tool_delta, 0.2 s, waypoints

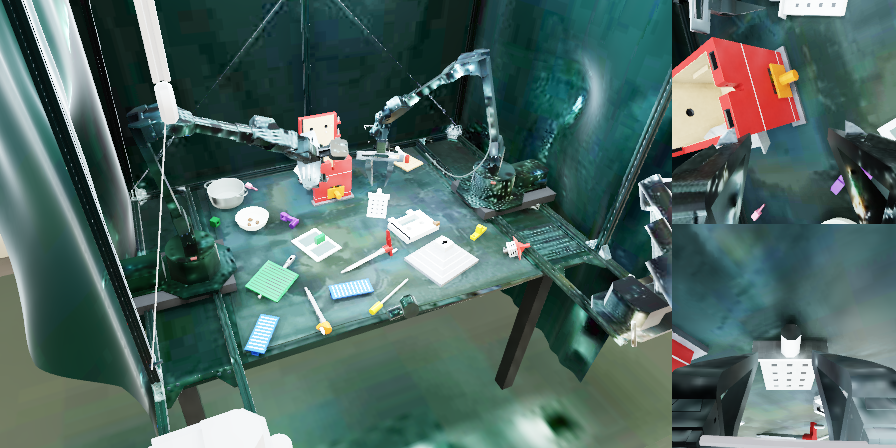R 142 893 1351, -6 90 -42, 99 0 -15, 37. L -42 743 1183, 35 74 58, 9 59 -80, 55. Camera 936, 0 62 78, 100 0 0

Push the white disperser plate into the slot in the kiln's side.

R499506511498500500501 L500500500500500500500
